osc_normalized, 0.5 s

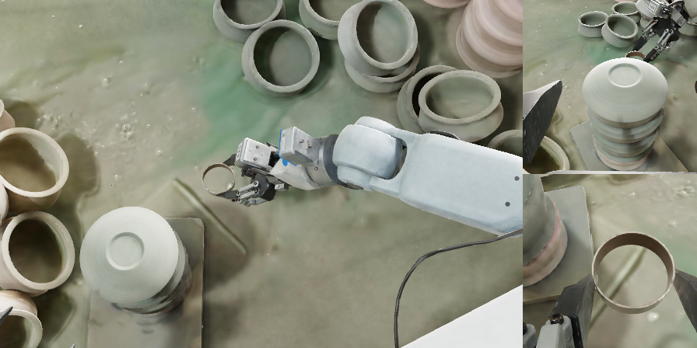R 454 -32 143, 40 61 -68, 83 -55 -1, 55. L 301 270 384, 55 -74 -38, -81 -58 -4, 91. Camera 120 56 1202, 28 -14 -95, -43 -90 0

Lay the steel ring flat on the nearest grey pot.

[-0.151, 0.337, 0.615, 0.004, -0.004, 0.070, 0.72, 0.000, 0.000, 0.000, 0.000, 0.000, 0.000, -0.79]
